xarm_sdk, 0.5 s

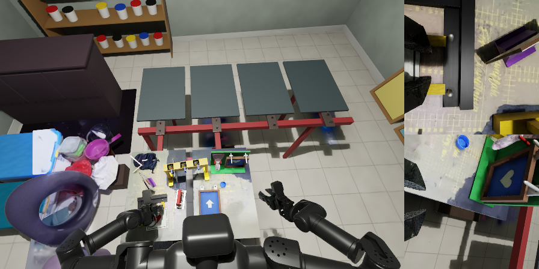R 314 -353 161, 55 17 -82, 30 -96 0, 31. L 277 309 19, 31 2 -95, 10 -99 1, 37. Camera 66 -2 1351, 48 0 -88, -4 -100 -2
right.set_servo_cartesian([313.8, -353.0, 161.3, -179.8, -35.1, 17.1])
right.set_gripper_position(277)
left.set_servo_cartesian([277.1, 309.1, 18.8, 179.4, -17.9, 6.0])
left.set_gripper_position(334)

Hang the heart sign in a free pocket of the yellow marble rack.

right.set_servo_cartesian([313.9, -353.0, 161.3, -179.8, -35.1, 17.1])
right.set_gripper_position(278)
left.set_servo_cartesian([274.4, 308.0, 12.2, 179.8, -18.0, 5.4])
left.set_gripper_position(238)
